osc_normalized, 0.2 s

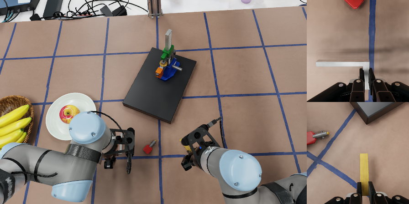R 317 -115 55, 31 21 -93, 55 -84 0, 14. L 324 156 40, 0 0 -100, -100 0 0, 10. Camera 171 -20 808, 41 4 -91, -2 -100 -5

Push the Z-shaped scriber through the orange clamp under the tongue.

[0.000, 0.000, 0.000, 0.000, 0.000, 0.000, 1.00, -0.002, 0.000, 0.005, 0.000, 0.000, 0.000, 1.00]
